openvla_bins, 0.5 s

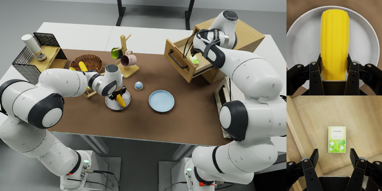R 350 -261 996, -9 23 97, 99 -9 11, 68. L -184 17 1144, -4 48 88, 82 -49 30, 46. Camera 998, 0 -54 -84

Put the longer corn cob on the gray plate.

128 128 129 128 128 128 197 128 128 128 128 128 128 13
